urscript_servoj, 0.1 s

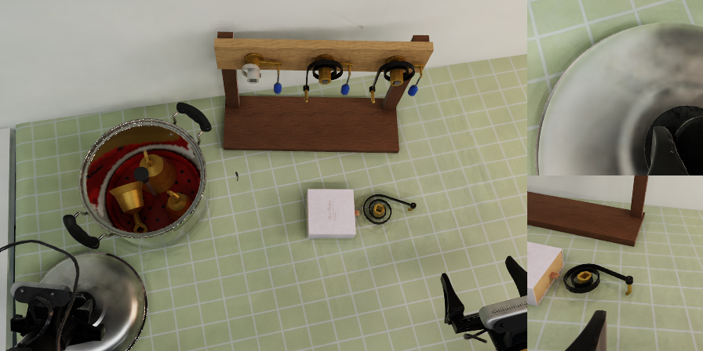R joints 7 -1 1 -6 23 2, 172 -289 153, 94 5 -34, 9 -99 8, 100. L joints 45 76 -25 -50 39 100, 232 379 77, 53 -13 -84, -26 -97 -2, 36. Camera 95 74 987, 33 -5 -94, -15 -99 0
servoj([0.1152, -0.0208, 0.0112, -0.1055, 0.4091, 0.0416]) # right
rq_move(0) # right
servoj([0.7797, 1.3180, -0.4417, -0.8793, 0.6748, 1.7483]) # left
rq_move(163) # left

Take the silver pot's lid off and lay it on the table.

servoj([0.7787, 1.3421, -0.4358, -0.9263, 0.6636, 1.7936]) # left
rq_move(255) # left
